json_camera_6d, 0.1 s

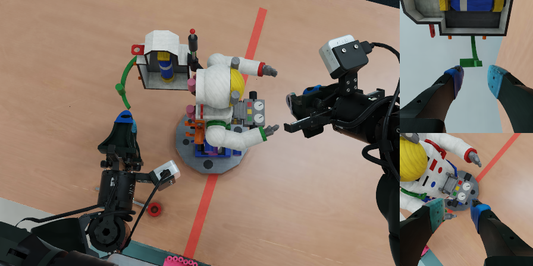R 152 -53 654, -45 -28 85, 88 -31 37, 25. L -125 -22 748, 9 -95 31, 0 31 95, 24. Camera 912, 0 -31 -95
{"right": {"position": [0.152, -0.053, 0.654], "rotation": [-0.162, -0.909, -0.384, 0.876, -0.312, 0.368], "gripper": 0.025}, "left": {"position": [-0.125, -0.022, 0.748], "rotation": [0.996, 0.081, -0.031, 0.005, 0.313, 0.950], "gripper": 0.024}}

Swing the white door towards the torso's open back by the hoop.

{"right": {"position": [0.152, -0.053, 0.654], "rotation": [-0.162, -0.909, -0.385, 0.876, -0.312, 0.367], "gripper": 0.027}, "left": {"position": [-0.130, -0.034, 0.758], "rotation": [0.988, 0.140, -0.073, 0.033, 0.270, 0.962], "gripper": 0.025}}
